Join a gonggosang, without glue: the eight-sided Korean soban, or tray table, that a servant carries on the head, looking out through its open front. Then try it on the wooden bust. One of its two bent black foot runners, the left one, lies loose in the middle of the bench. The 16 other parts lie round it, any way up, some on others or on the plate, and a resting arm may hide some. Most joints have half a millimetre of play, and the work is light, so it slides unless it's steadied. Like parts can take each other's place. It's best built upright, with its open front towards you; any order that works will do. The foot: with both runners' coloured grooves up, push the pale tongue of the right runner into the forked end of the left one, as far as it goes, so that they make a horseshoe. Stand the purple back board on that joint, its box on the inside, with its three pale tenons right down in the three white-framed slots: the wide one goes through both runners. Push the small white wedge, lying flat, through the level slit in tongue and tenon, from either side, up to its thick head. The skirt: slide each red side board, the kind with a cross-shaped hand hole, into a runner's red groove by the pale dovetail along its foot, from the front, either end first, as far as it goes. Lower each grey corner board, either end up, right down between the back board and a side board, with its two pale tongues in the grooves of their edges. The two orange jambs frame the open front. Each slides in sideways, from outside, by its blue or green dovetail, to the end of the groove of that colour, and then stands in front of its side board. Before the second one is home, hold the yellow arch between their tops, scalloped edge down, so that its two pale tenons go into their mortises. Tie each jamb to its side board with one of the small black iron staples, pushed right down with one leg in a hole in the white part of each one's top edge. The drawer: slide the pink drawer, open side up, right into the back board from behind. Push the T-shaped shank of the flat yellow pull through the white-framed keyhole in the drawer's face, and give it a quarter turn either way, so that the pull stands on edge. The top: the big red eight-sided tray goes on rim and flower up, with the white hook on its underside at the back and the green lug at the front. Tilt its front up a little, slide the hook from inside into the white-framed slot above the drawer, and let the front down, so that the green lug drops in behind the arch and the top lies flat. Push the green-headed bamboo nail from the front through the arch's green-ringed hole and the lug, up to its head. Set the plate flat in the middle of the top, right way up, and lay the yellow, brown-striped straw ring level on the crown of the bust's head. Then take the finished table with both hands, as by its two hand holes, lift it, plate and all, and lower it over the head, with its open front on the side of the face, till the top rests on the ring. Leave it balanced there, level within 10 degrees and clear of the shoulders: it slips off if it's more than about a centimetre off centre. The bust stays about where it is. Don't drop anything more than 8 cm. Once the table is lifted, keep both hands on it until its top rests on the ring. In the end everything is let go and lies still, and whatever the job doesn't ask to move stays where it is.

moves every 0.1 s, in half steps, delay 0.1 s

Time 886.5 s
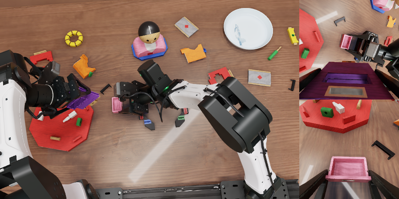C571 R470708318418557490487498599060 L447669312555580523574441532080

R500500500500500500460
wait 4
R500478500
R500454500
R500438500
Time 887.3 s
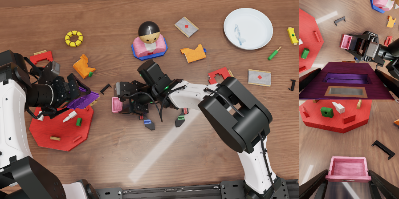C571 R470708318419557490487499599060 L447669312555580523574441532080

R500422500
R510420503511498496490
R521424506516498487490
R546432513520498478490
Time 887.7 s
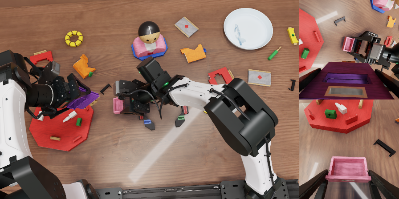C571 R472705317422561487487504599060 L447669312555580523574441532080

R564438523522500472490
R554444528523500477490
R562448529525498479490
R576454520522498472490
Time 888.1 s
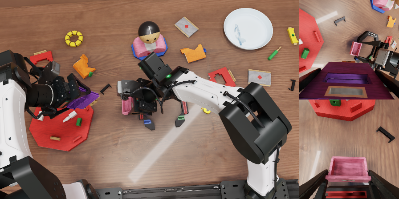C571 R479701315434574487487506599060 L447669312555580523574441532080

R572456516521496476490
R570460515522496479490
R576470507517496478490
R591482498511496473490
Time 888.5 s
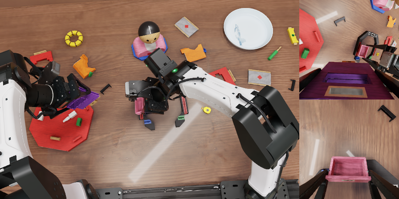C571 R491698315449585489488505599060 L447669312555580523574441532080

R571486498511496480490
R577488497509496479490
R590490490508496473490
R607490488509496469490
